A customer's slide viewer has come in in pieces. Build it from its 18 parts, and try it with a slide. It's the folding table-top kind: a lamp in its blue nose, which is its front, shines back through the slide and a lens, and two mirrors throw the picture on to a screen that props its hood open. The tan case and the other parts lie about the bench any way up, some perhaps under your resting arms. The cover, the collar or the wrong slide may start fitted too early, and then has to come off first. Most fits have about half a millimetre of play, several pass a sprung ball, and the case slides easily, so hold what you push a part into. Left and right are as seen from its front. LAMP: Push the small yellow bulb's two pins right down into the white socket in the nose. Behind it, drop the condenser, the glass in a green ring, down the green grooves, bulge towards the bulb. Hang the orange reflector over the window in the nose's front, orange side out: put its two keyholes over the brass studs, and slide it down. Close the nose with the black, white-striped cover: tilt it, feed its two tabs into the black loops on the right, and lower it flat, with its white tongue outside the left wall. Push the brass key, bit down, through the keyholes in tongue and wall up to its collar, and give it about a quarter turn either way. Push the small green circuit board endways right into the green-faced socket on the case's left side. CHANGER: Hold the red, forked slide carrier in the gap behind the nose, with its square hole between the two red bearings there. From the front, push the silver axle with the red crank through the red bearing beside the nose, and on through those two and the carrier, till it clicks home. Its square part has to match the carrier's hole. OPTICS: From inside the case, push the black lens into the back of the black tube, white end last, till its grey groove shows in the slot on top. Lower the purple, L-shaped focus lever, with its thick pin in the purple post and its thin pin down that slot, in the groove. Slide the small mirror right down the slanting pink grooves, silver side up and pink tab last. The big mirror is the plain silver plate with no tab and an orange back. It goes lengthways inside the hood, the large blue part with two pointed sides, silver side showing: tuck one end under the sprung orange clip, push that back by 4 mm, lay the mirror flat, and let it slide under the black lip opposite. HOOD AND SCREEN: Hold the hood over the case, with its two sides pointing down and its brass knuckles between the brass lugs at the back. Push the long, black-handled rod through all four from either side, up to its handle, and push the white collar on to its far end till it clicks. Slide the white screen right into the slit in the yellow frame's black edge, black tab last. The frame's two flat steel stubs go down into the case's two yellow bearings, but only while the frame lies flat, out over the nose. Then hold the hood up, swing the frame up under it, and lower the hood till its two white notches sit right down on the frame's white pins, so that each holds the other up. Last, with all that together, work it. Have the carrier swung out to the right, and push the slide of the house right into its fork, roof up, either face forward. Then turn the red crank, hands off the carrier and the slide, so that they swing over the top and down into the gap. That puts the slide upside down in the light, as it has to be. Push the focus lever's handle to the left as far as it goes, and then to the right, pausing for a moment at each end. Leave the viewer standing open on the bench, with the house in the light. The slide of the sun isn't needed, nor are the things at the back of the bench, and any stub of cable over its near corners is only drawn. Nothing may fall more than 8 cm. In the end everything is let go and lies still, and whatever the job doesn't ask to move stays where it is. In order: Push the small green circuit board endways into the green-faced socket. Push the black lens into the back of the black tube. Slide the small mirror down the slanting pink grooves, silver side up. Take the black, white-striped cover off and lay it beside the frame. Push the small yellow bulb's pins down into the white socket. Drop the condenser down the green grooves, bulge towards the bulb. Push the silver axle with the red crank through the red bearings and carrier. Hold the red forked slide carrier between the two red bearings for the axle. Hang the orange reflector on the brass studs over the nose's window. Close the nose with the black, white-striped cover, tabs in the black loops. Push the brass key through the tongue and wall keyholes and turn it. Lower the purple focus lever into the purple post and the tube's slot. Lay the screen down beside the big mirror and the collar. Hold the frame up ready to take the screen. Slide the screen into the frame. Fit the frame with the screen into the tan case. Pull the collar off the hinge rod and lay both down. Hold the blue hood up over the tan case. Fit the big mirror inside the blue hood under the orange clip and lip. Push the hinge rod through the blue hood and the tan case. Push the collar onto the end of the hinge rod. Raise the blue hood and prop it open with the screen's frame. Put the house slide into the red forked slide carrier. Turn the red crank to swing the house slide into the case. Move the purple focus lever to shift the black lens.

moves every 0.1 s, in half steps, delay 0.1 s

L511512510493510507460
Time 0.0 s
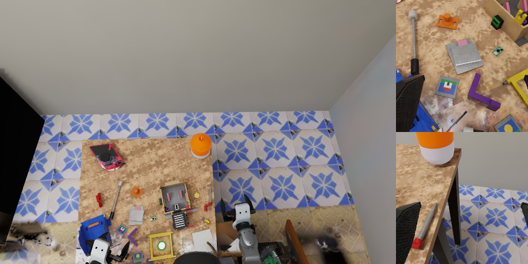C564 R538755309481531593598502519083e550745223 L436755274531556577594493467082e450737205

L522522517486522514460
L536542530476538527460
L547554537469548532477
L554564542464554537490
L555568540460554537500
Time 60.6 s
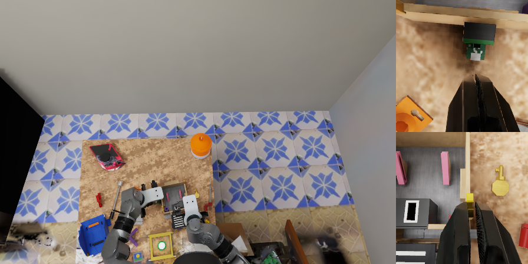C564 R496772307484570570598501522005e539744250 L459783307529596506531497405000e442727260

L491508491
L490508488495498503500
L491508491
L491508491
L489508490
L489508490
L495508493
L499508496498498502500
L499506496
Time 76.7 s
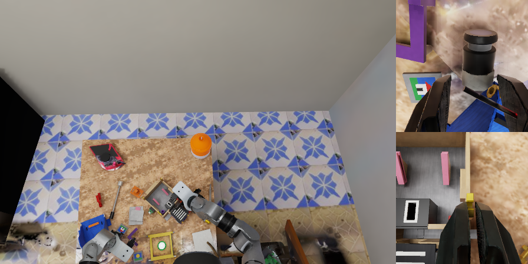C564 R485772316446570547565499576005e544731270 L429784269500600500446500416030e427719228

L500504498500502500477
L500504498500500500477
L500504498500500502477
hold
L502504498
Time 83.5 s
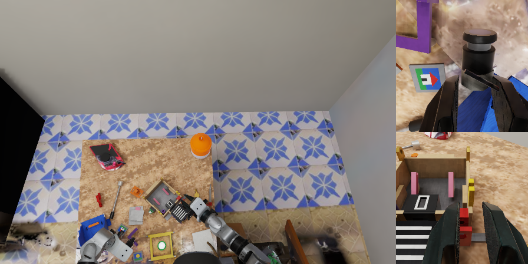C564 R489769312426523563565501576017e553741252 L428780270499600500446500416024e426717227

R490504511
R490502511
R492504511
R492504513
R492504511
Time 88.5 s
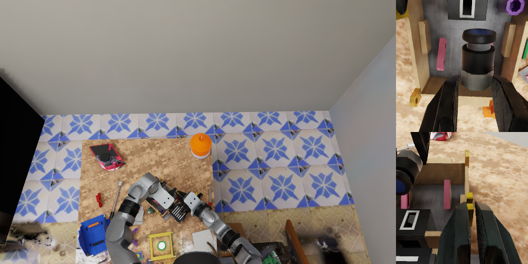C564 R484771317426523563565501576005e546740257 L465770313504600499438501421024e446715271

L510504512
L512504514
L510504514504504503490
L508502513506504503490
L506500511506504503490
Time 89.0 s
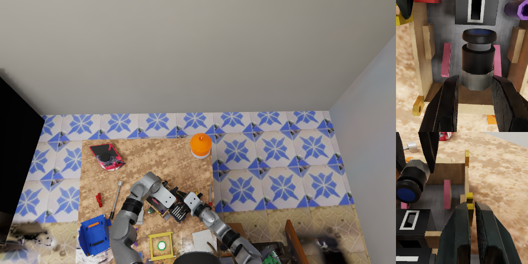C564 R484771317426523563565501576005e546740257 L467772313505600498438501421024e449716272

L506496511504504503490
L505496509e507488507
L505496507
L503494507
L505494507
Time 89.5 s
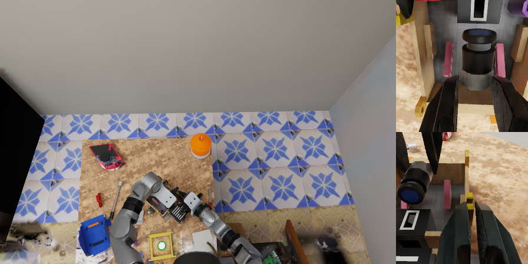C564 R484771317426523563565501576005e546740257 L466773314504600499437501422024e449715273

L505492509
L505492509
L505492509
L505492509
L505492509
L505492509
L505494507
L504498503
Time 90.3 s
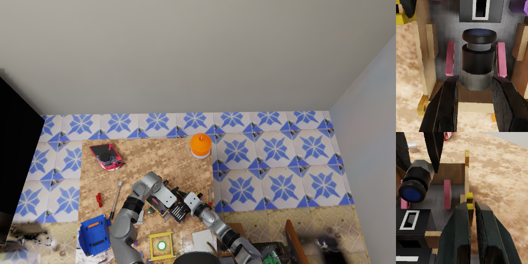C564 R484771317426523563565501576005e546740257 L467773315504600499437502422024e449715273

hold
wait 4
L500510500502500502490
L496520497
L494518497
L495520495
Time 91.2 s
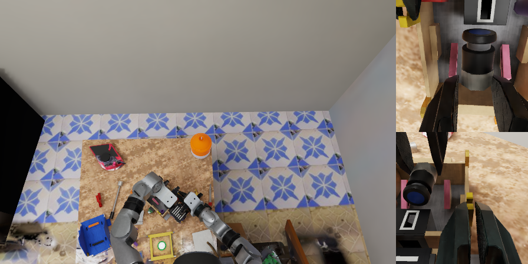C564 R484771317426523563565501576005e546740257 L467774315504600500437503422024e450715273

L494520497
L494522497
L494520497
L494518497
L492518497
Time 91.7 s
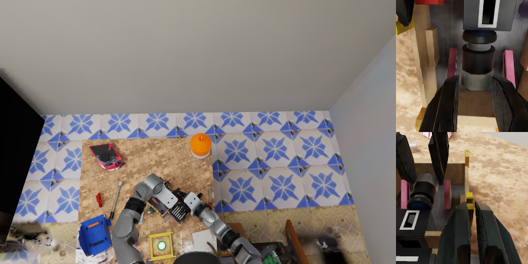C564 R484771317426523563565501576005e546740257 L468777315504600501437503422024e451716273

L492518497
L492518497
L492514497
L492510497
L492506497
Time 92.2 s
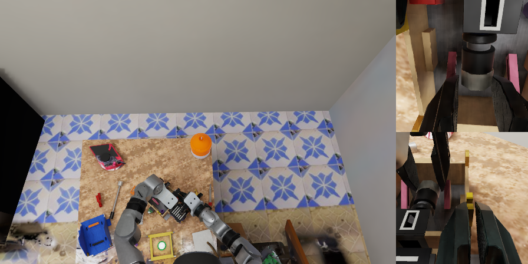C564 R484771317426523563565501576005e546740257 L468779315504600501437503422024e452717273

L495506495
L493506495
L494506497
L492504497
L492504497
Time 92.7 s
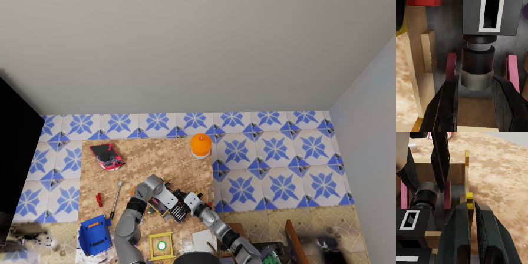C564 R484771317426523563565501576005e546740257 L468779315504600501437503422024e452717273

L492504497
L492504497
L492504497
L492504497
L492504497
L492504497
L492502499
L494502499
L494502499
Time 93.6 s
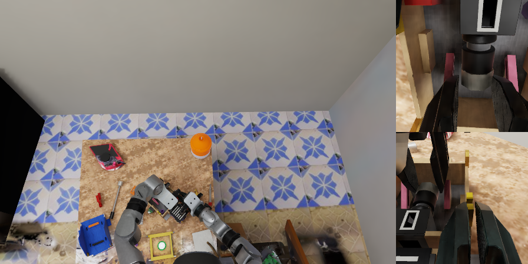C564 R484771317426523563565501576005e546740257 L467780315504600501437503422024e452717273

L496502499
L496502499
L496502499
hold
hold
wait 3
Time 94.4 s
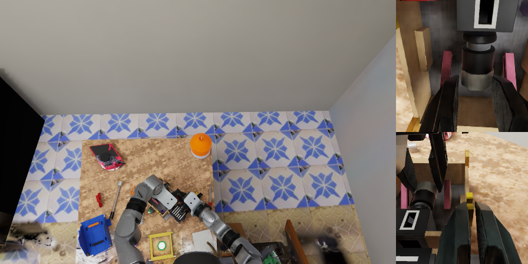C564 R484771317426523563565501576005e546740257 L467780314503600500437502422024e452717273

hold
L500500500498502502490
L498502500496502501490
hold
L498496502
L500496502
L501494504
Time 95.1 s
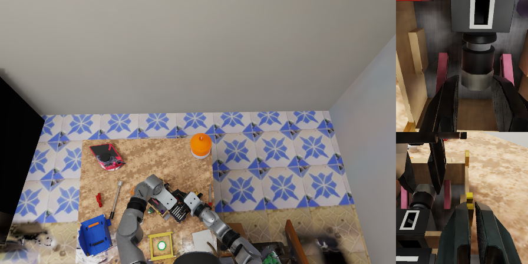C564 R484771317426523563565501576005e546740257 L466781314503600498437500423024e453718274

L501496504
L499496504
L502496502
L502496502
L502496502
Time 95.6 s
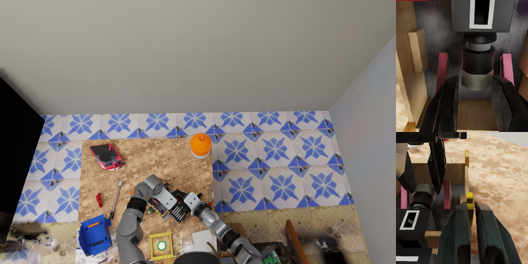C564 R484771317426523563565501576005e546740257 L467781314503600498437500423024e453717274

L499496504
L499496504
L500496502
L502496502
L501496504
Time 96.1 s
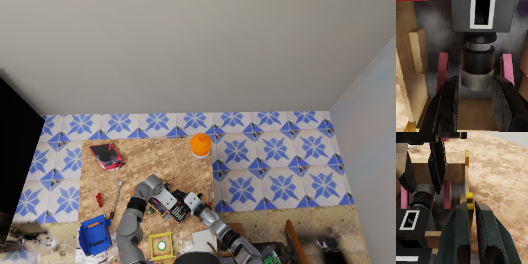C564 R484771317426523563565501576005e546740257 L467781314503600498437500423024e453717274

L499496504
L500496502
L502496502
L501496504
L500496502
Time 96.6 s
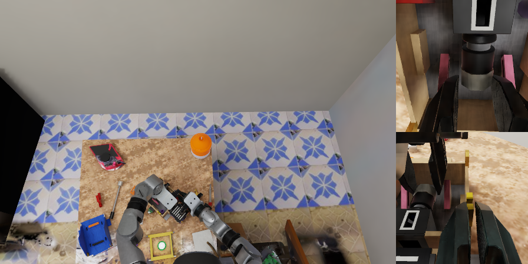C564 R484771317426523563565501576005e546740257 L467781314503600498436500423024e453717274

L500496502
L501496504
L499496504
L500496502
L502496502
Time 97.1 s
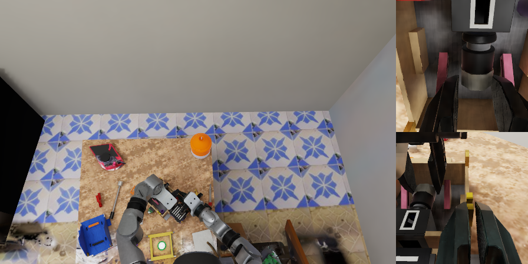C564 R484771317426523563565501576005e546740257 L466781314503600498437500422024e453717274

L502496502
L499496504
L499496504
L502496500
L507496497500502500490
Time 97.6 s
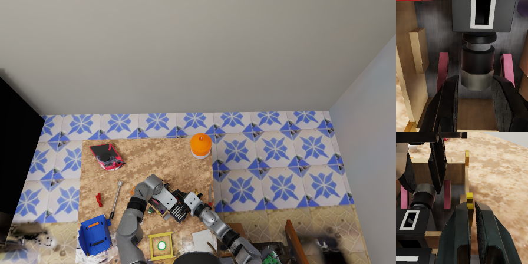C564 R484771317426523563565501576005e546740257 L466780314503600498437500423024e453717274

L511496496
L507498491
L505498495
L507498495
L509498493
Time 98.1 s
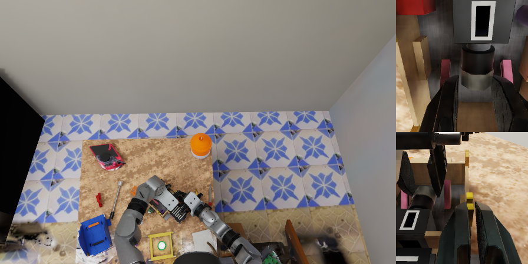C564 R484771317426523563565501576005e546740257 L468780313502600499436500423024e452718273

L509498493
L509498493
L509498493
L507498493
L507498493
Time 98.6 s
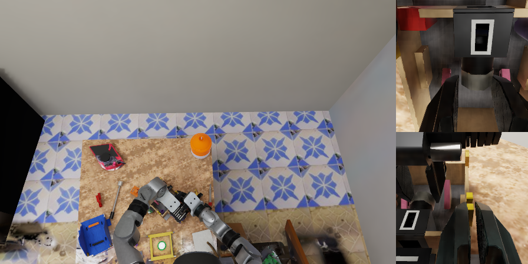C564 R484771317426523563565501576005e546740257 L470780312502600499436500423024e451718272

L509498493
L507498495
L505498497
hold
hold
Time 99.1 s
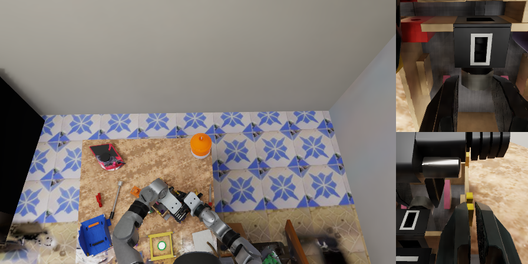C564 R484771317426523563565501576005e546740257 L471780311502600499436500424023e450719272

hold
hold
hold
R500500500500500500514
R500500500500500500509
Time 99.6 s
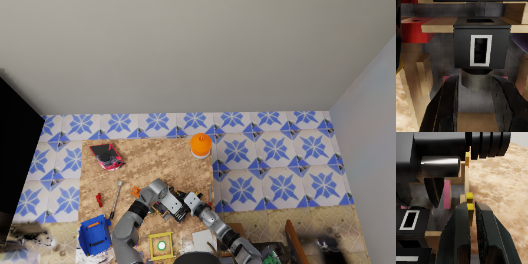C564 R484771317426524563565501576006e546740257 L471780310502600499436500423023e450719272

R500498500502500500506
R498492502
R498492502
R498494500
R505490495
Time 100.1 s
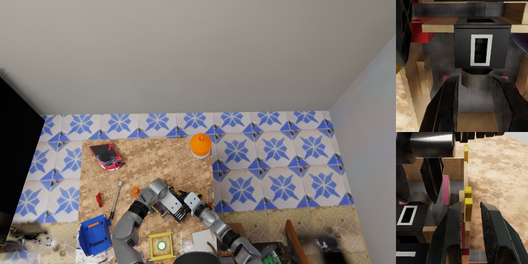C564 R484772317426525563565501576014e546741257 L471780310502600499436500423024e450719271

R512488488
R515484482
R513482482
R517480478
R526480475
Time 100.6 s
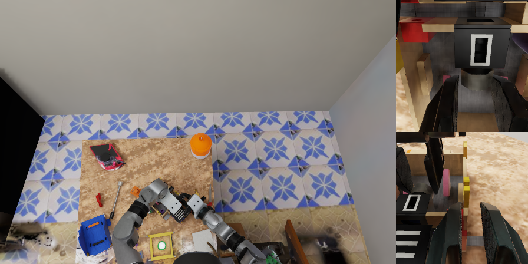C564 R488772314426525563565501576014e551741254 L471780310502600499436500423024e450719271

R524480475
R517480480
R506482489 L500500500500500500514
R501488496 L500500500500500500509
R498490500 L500500500500500500507
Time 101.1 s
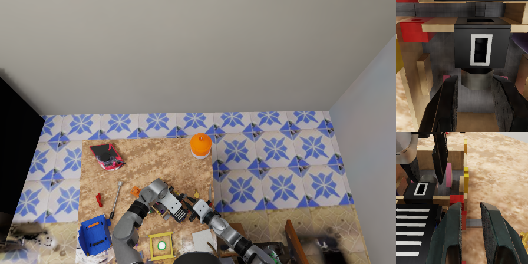C564 R492770310426525562564501576014e557741251 L471780310502600499436500423028e450719271

R500492500
R500494500
R500494500
R500494500 L502492500
R500494500 L502482500
R500494500 L502476502
R498494500 L502476502
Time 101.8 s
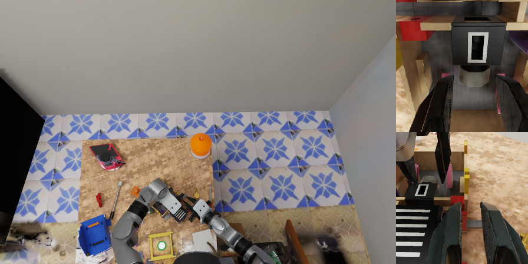C564 R492769310426525562564501576014e557740251 L471779310501600498436500424032e449718271

R498494500 L504480501
R500496500 L504482501
L504482501e493482503
L504482501e493480505
L500488498
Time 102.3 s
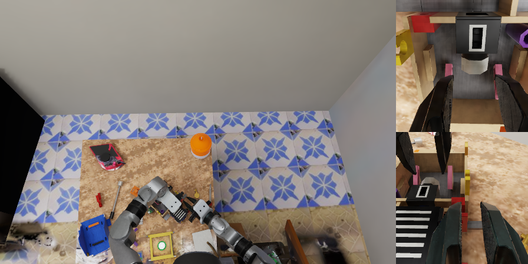C564 R492769309426524562564501577014e557741251 L470774311501600499436500423032e448716272

L503494494
L502496498
hold
hold
hold
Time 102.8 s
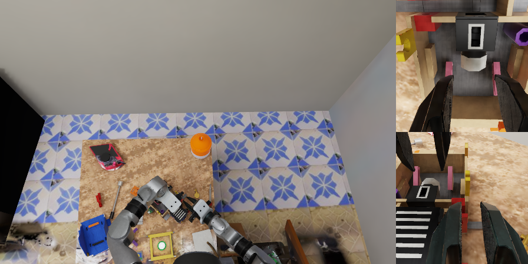C564 R492769309425524562564501577014e557740251 L471773310502600499436500423032e447714271

L498484500502490486500
L494470497506482475500
L490466497510466457500
L495470495512456445500
L494476497513446441500
L496474501515444442500
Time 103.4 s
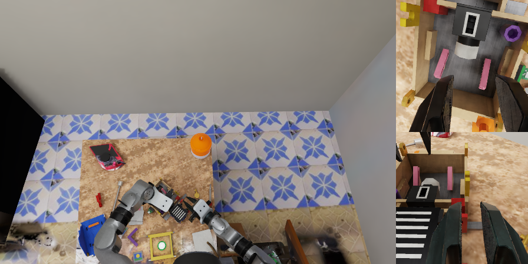C564 R492769309426524562564501577014e557740251 L467769309524597506456516411032e438714264

L493476503514440443500
L489476504514436447500
L487480504511432451500
L485480504509430455500
L481482503506426460500
